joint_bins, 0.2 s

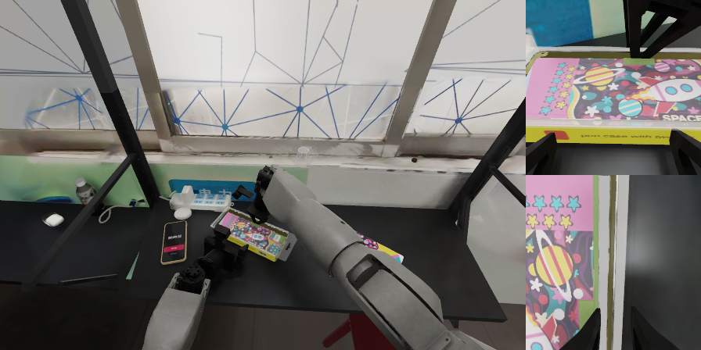R joints -49 4 41 40 34 -50 62, 743 84 49, 12 20 -97, 89 -45 2, 24. L joints 2 14 -10 -87 7 17 19, 658 159 36, 83 -42 -36, -45 -90 0, 88. Torso joints -310. Base. Camera 155 59 747, 76 1 -64, 0 -100 -1

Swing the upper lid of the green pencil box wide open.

128 126 129 132 129 125 130 69 128 128 128 128 128 128 128 249 128 128 128 128
